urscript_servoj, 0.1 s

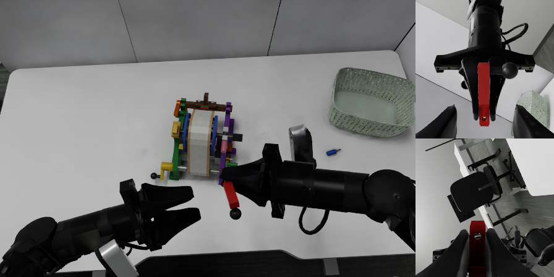R joints 33 64 -48 76 41 24, 193 -22 342, 26 92 -29, -42 -17 -89, 12. L joints -24 54 -26 68 -57 7, 148 46 350, 22 -97 7, -42 -16 -89, 42. Camera 14 11 861, 43 0 -90, -4 -100 -2
servoj([0.5700, 1.1213, -0.8319, 1.3192, 0.7124, 0.4234]) # right
rq_move(226) # right
servoj([-0.4120, 0.9461, -0.4500, 1.1915, -0.9993, 0.1235]) # left
rq_move(149) # left

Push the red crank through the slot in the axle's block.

servoj([0.5692, 1.1177, -0.8250, 1.3310, 0.7193, 0.4116]) # right
rq_move(255) # right
servoj([-0.4124, 0.9458, -0.4500, 1.1920, -0.9974, 0.1210]) # left
rq_move(147) # left
